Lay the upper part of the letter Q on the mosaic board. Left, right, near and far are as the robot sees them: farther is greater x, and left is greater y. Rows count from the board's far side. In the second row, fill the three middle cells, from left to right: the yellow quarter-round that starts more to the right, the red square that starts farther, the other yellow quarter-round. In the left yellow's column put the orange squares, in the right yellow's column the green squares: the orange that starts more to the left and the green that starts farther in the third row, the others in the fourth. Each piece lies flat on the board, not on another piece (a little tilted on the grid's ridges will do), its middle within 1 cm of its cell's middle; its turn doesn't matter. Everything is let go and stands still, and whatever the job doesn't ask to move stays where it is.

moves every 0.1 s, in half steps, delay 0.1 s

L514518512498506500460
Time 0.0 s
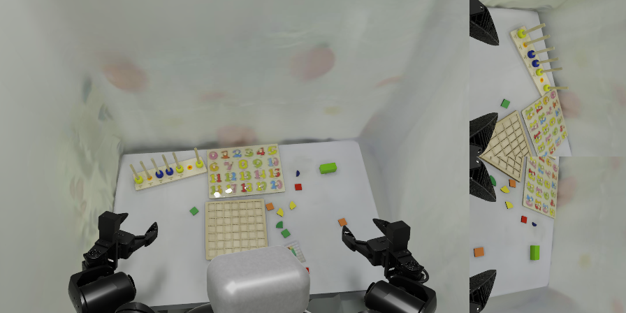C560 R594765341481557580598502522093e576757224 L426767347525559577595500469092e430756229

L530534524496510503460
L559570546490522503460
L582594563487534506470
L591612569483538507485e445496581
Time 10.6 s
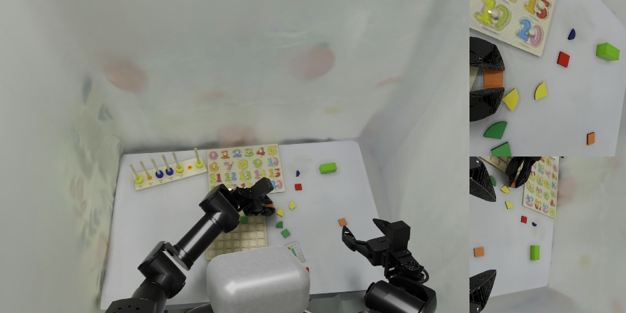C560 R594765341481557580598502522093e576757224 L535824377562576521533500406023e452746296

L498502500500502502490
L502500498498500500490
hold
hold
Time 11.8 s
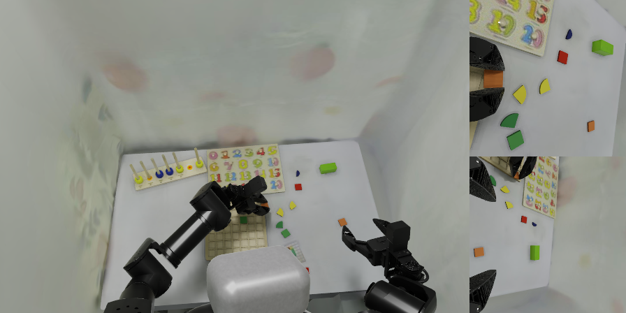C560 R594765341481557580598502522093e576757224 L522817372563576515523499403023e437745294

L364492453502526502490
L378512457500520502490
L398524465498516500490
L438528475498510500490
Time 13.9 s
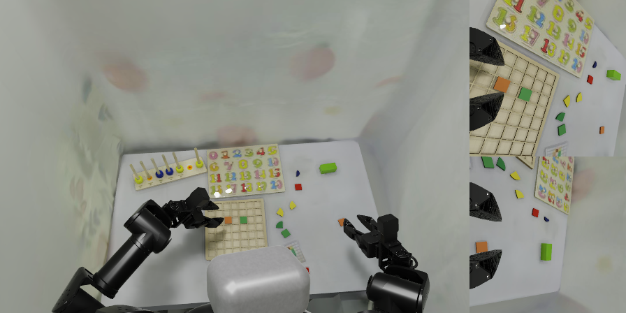C560 R597788352479561576596500527041e582756226 L482804362560571536552500414039e405744267

R509576531494496499500e536496523 L418442492507434491500e529542380
R507574531494496499500e540494522 L408442491509432491500e555546377
R508578525493494497500 L400442491509432491500
R504576526494494499500 L381440489509436493500
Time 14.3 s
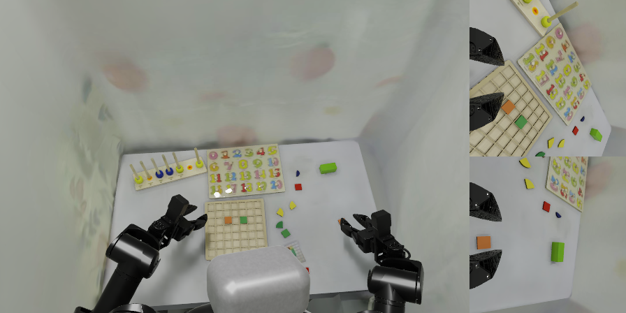C560 R599803358477564573595500530041e587756231 L463793360539566564585500448039e411751246

R505578523494496499500 L371436489511440494500
R507566519 L379446490508456497500
R504560514e517496520 L395454489504472497500
R501540508e518494512 L424466495502486500500
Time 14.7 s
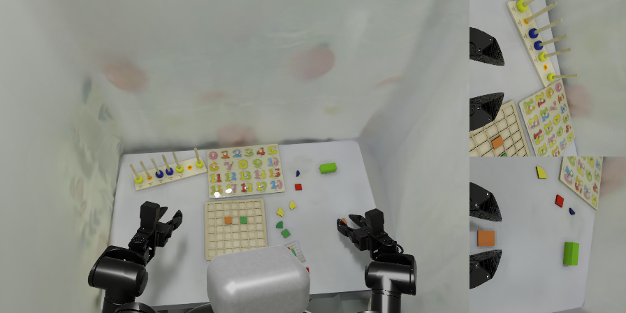C560 R600817362476566571595500531041e589756236 L441782358518562576597500477039e420754233

R500526500 L453478497
R498510502 L479490497
R498504500 L490496499
hold
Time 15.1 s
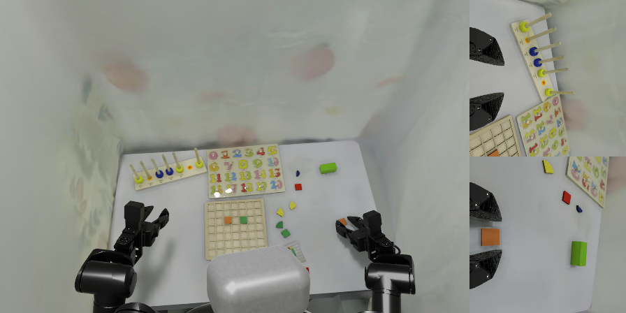C560 R600820361476567571595500531041e590755237 L435780358516562577598500479039e420753233

hold
R500502500
R504506497
R505510495
R505508495
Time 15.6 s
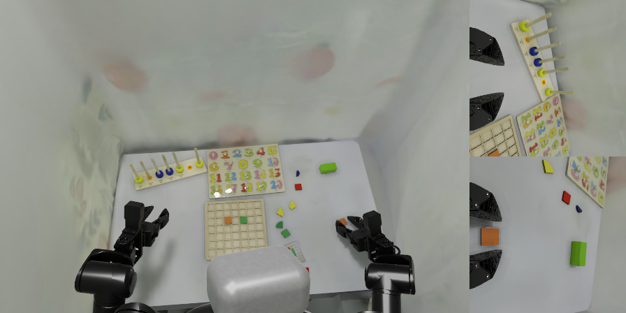C560 R601821361476566571595500532041e591755237 L435780358517562577598500479039e420753233

R503510495
R502512498e514494500
R502510498e514494500
R499510496
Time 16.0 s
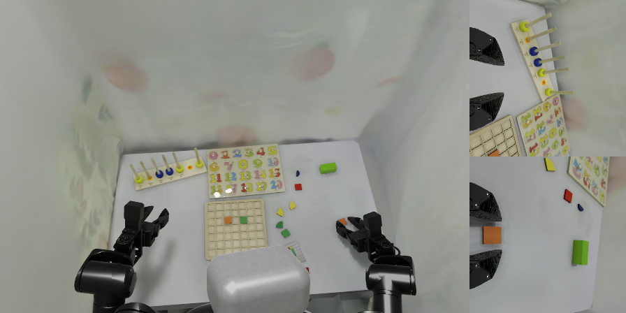C560 R601822361476566571595500532041e592755237 L435780358517562577598500479039e420753233

R497512496
R500512498
R500512498
R500510500
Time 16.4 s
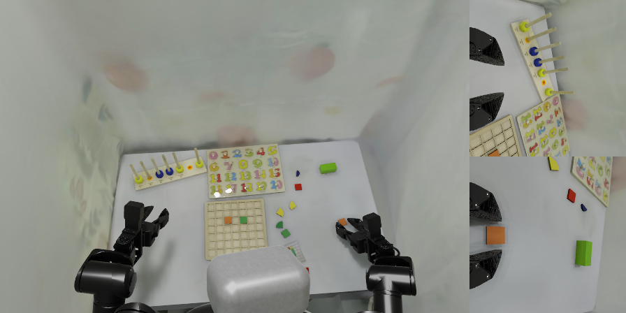C560 R601824361476566571595500532041e592755237 L435780358517562577598500479039e420753233

R498512500
R498514498
R500500500500500500500
R500500500
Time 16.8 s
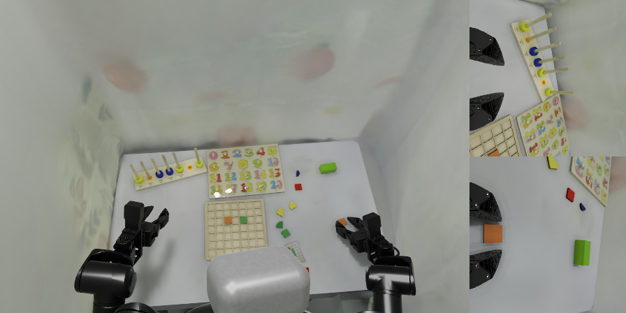C560 R601824362476566572595500532041e592755237 L435780358517562577598500479039e420753233

hold
hold
R500500498500500500473
R500500498500500500473
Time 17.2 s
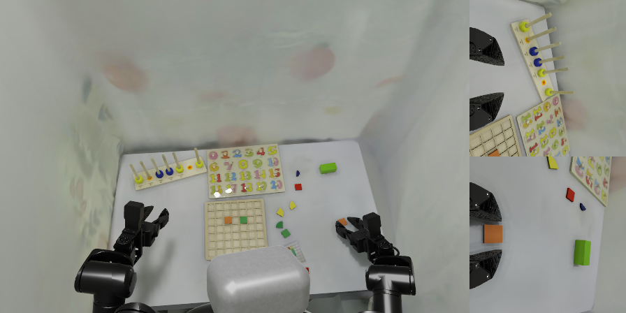C560 R601824362476566572595500532035e592755237 L435780358517562577598500479039e420753233

R500500498500500500479
R500500498500500500491
R500502498500500500491
R500502498500500500491
R486480498
R471460498500502500490
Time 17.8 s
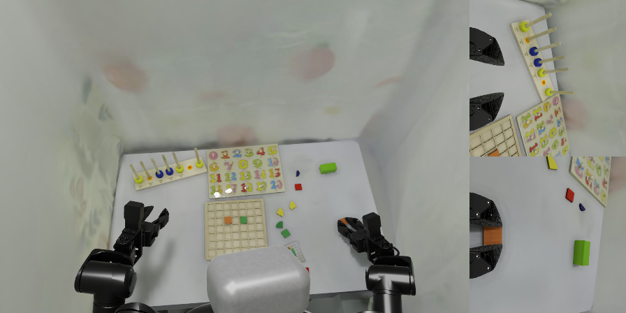C560 R600823361476566571595500532024e590755236 L435780358517562577598500479039e420753233

R419444502502506500490
R376442498502508500490
R336454496502506502490
R336464496502508502490e437512485
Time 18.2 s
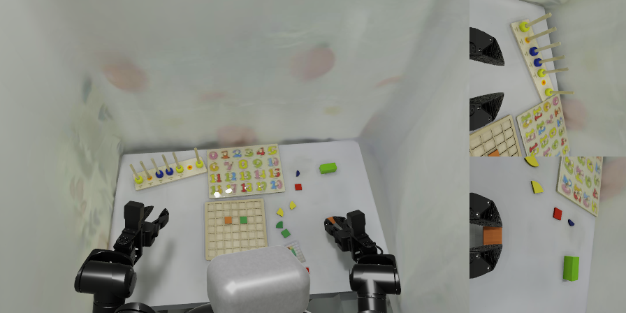C560 R581814360482567572597499525024e581757232 L435780358517562577598500479039e420753233

R327476495501508504490e438510491
R329480495500506502490
R325488494500508502490
R327490495500508502490
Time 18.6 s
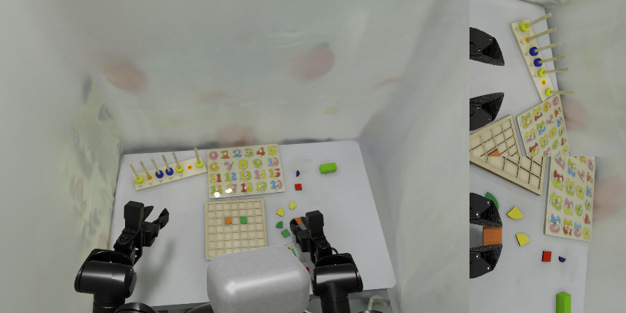C560 R549811359488567574599498517024e568759231 L435780358517562577598500479039e420753233

R325498492501508504490e469504523
R331502495500506502490
R333510494500506500490
R334512496500506502490
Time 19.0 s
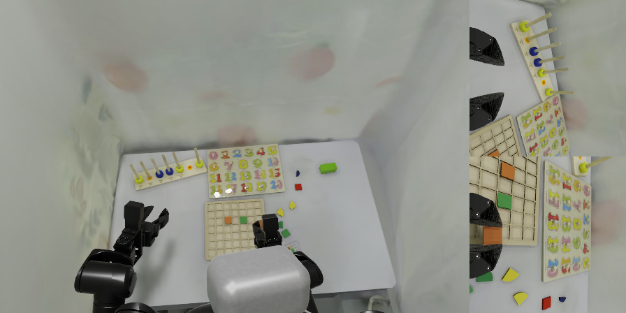C560 R516812358494567574600500508024e559760237 L435780358517562577598500479039e420753233

R356524495500504502490
R385530499502502500490
R429532500e502498566
R462528502500498498490e505498546
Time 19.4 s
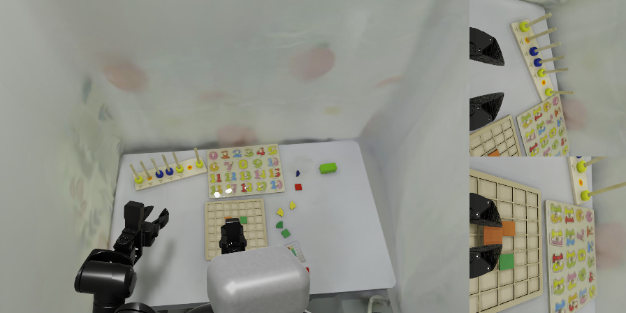C560 R492818356495567574600502506024e557760249 L435780358517562577598500479039e420753233

R493514505
R498502502
R501496504
R501496504
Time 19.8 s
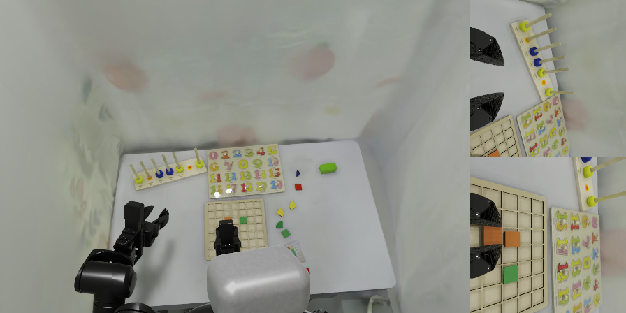C560 R491820356496567574600500506024e558760253 L435780358517562577598500479039e420753233

R501496504
R501496504
R500498502
R500498502
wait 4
R500506500
R502510500502502500490
R504512497
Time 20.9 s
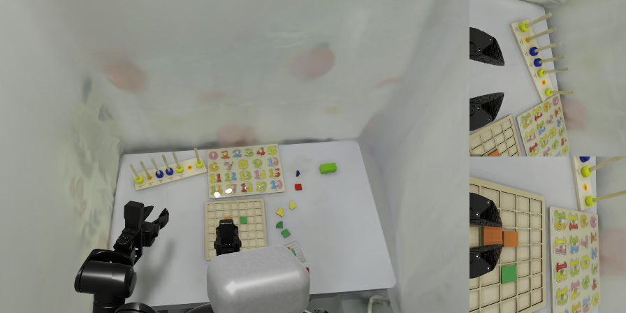C560 R492820357496567575600500505024e558760254 L435780358517562577598500479039e420753233

R499508496e517498518
R497504496e515498520
hold
hold
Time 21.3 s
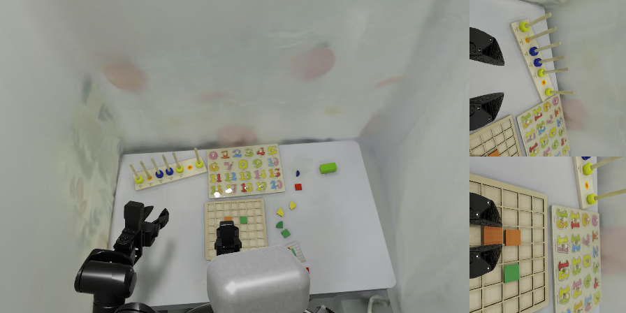C560 R492821357496567575600500505024e560760256 L435780358517562577598500479039e420753233

hold
hold
hold
R500502498500500500518
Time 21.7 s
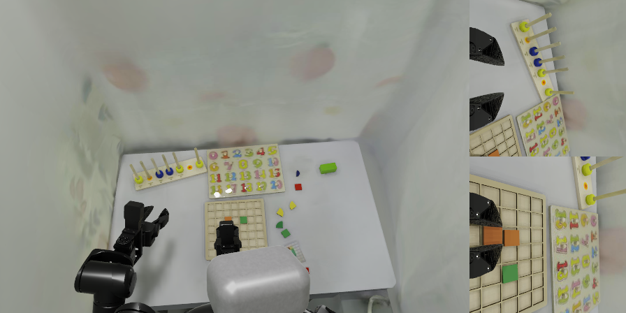C560 R492821357496566575600500505024e560760256 L435780358517562577598500479039e420753233

R500500500500500500518
R510482502498498498514
R521464507498494498506e549496529
R567448530498486500500e599488542
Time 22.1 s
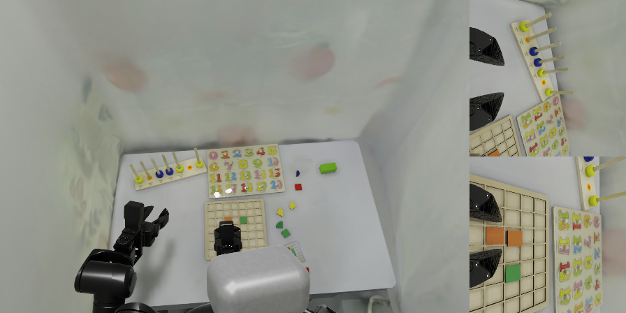C560 R493819356495569573600500506039e566759258 L435780358517562577598500479039e420753233

R604446545498474498500
R632454557498472498500
R636464559498472498500
R640482556497472496500
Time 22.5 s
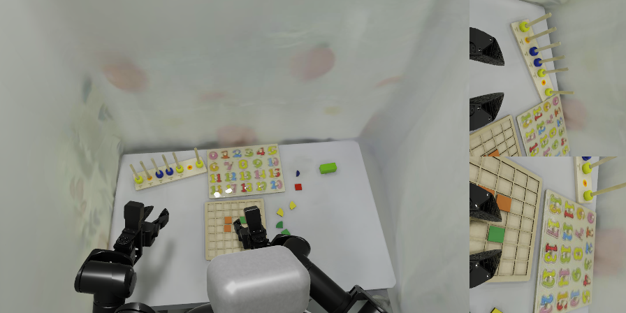C560 R515813363480572567596501528040e589753265 L435780358517562577598500479039e420753233

R638488556497470494500
R639502554495470493500e584440524
R640510556495472493500e566444521
R618524545495480495500
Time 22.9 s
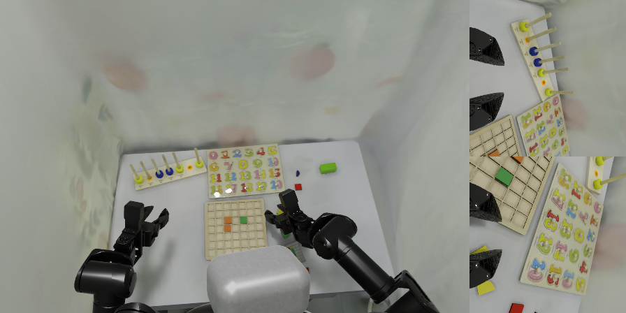C560 R540813372467575557587501549040e607742270 L435780358517562577598500479039e420753233

R599532538497484494500
R553536516497488496500
R529530508
R506516501
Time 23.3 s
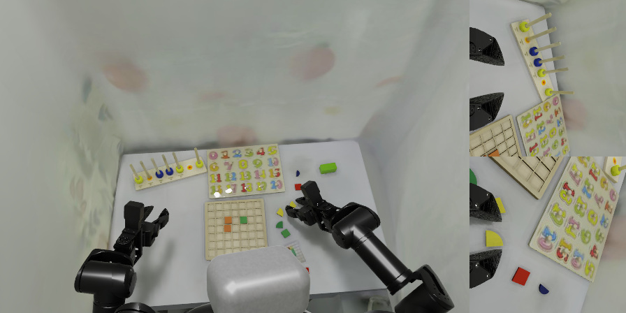C560 R554819377464577553583500556040e612737273 L435780358517562577598500479039e420753233

R500506502
hold
hold
hold
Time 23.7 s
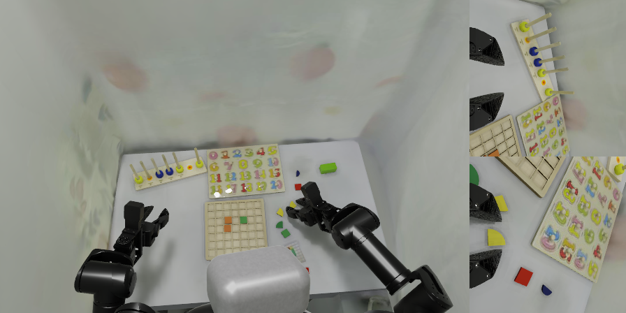C560 R554820377464577553583500556040e611737273 L435780358517562577598500479039e420753233

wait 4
R502506500
R504512499500498500500
R504516497
R504514497500498500500
R502508500
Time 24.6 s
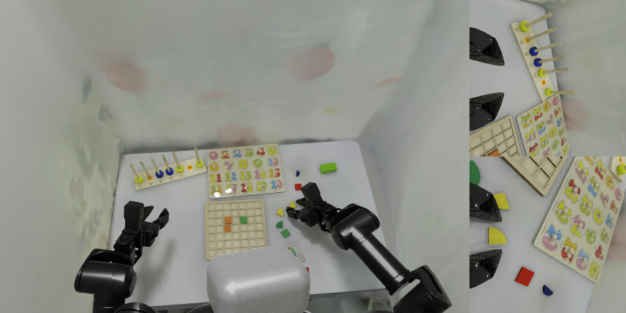C560 R554822378463576553582500557040e611737273 L435780358517562577598500479039e420753233

R504510497
R500512498
R500510498
R500506498498500500473
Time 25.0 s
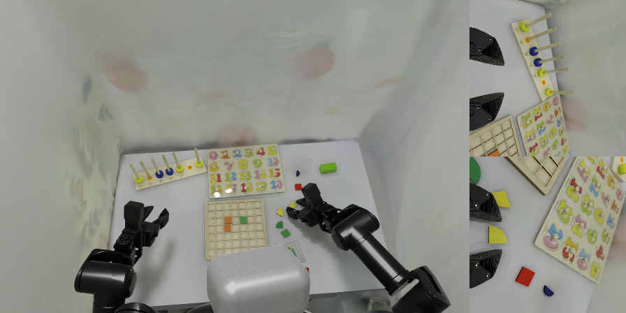C560 R555824378463576553582500557040e610737274 L435780358517562577598500479039e420753233

R502500498498500500473
R500500498500500500479
R499502496500500500491
R499502496500500500491
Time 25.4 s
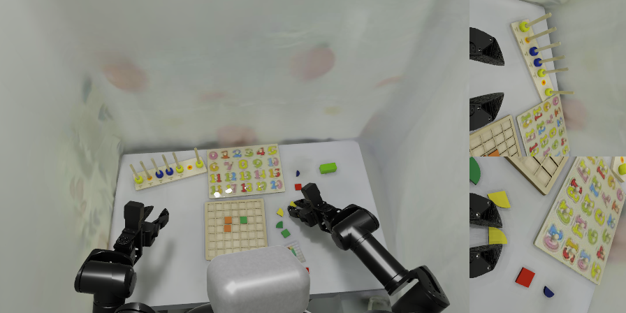C560 R554824378463576553582500558023e610737274 L435780358517562577598500479039e420753233

R502502498500500500491
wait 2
R488480498498504500490
R473460496498508500490
R413444497502520502490
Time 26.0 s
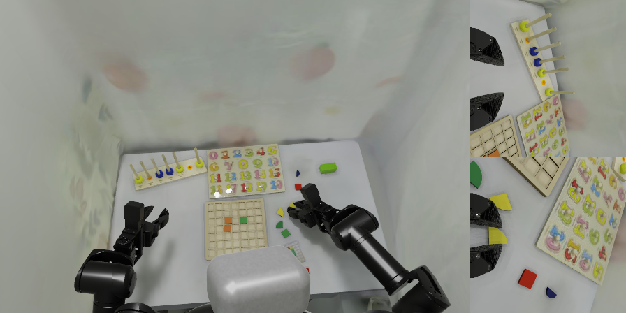C560 R553821376465578553584500555023e607740274 L435780358517562577598500479039e420753233

R367444491502530502490
R321458478501532506490
R332474484503536504490e338584486
R329494479501538506490e319570480
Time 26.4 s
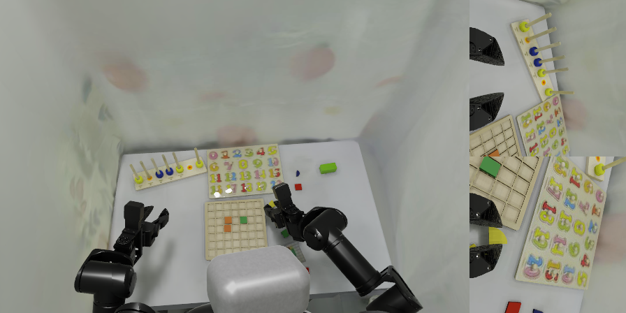C560 R525813374481577561595497532023e589749273 L435780358517562577598500479039e420753233

R331504477499538506490
R360520480498532502490
R374528480498524502490
R427534485498516500490
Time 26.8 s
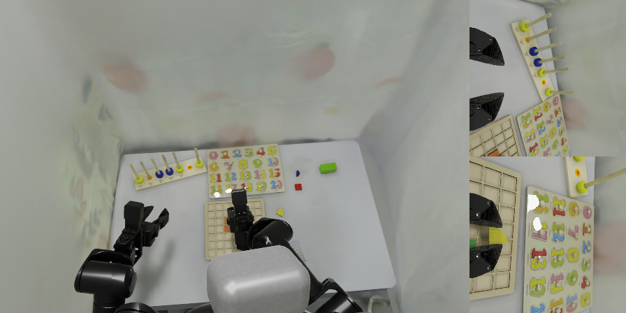C560 R496816371495576564600501507023e561756272 L435780358517562577598500479039e420753233

R463530493
R490522503
R496518503
R499506504e511492521
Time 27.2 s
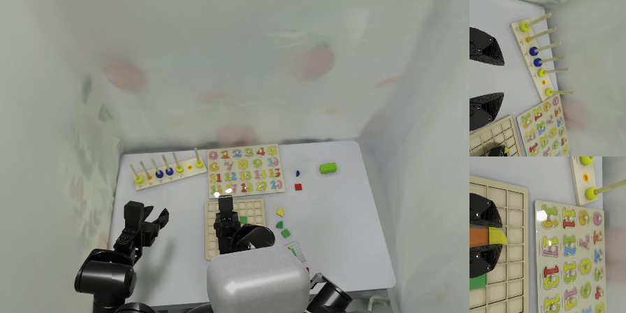C560 R491822369497577564600500506023e558754275 L435780358517562577598500479039e420753233

R499498504e511492519
R501496506
R501498504
R501498504
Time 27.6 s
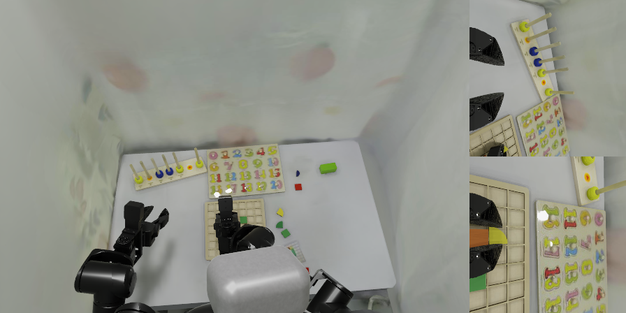C560 R491822370496577564600500506023e559754277 L435780358517562577598500479039e420753233

R501498504
R501498504
hold
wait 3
R500498500500502500518
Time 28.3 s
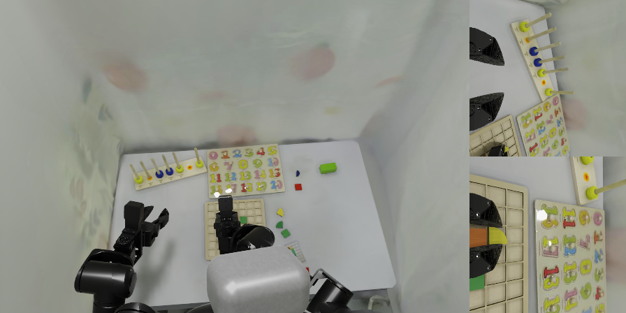C560 R491822370497576564600500506023e559754277 L435780358517562577598500479039e420753233

R500498500500502500518
R512480496500498500515
R523460491498494500506e555494514
R571452477500482502500e618492503
